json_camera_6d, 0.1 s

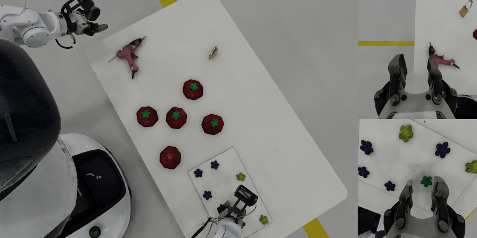R 189 313 1032, 26 -15 95, 80 59 -12, 45. L -274 -350 1044, 69 -31 65, 53 83 -17, 55. Camera 1107, 0 -20 -98
{"right": {"position": [0.189, 0.313, 1.032], "rotation": [0.548, -0.791, -0.272, 0.797, 0.593, -0.119], "gripper": 0.045}, "left": {"position": [-0.274, -0.350, 1.044], "rotation": [0.487, -0.463, -0.740, 0.535, 0.828, -0.167], "gripper": 0.055}}

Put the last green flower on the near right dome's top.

{"right": {"position": [0.196, 0.319, 1.030], "rotation": [0.549, -0.790, -0.274, 0.794, 0.595, -0.123], "gripper": 0.046}, "left": {"position": [-0.274, -0.350, 1.044], "rotation": [0.487, -0.463, -0.740, 0.535, 0.828, -0.167], "gripper": 0.056}}
